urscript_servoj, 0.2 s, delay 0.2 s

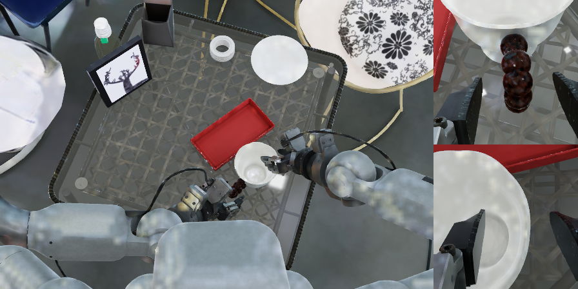R joints 23 18 -82 122 104 -23 21, 439 -141 77, 44 40 -80, 45 -87 -19, 49. L joints 0 -44 73 -131 -83 19 -48, 354 -45 67, 50 -50 -71, -70 -71 1, 50. Camera -76 6 1407, 38 -1 -92, -3 -100 0
servoj([0.3971, 0.3149, -1.4265, 2.1327, 1.8094, -0.4051, 0.3716]) # right
rq_move(130) # right
servoj([0.0060, -0.7703, 1.2719, -2.2888, -1.4535, 0.3330, -0.8334]) # left
rq_move(129) # left

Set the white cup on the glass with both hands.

servoj([0.4848, 0.1993, -1.3790, 2.2014, 1.8619, -0.5333, 0.3571]) # right
rq_move(127) # right
servoj([-0.0590, -0.6724, 1.2245, -2.4107, -1.5428, 0.3866, -0.8497]) # left
rq_move(127) # left
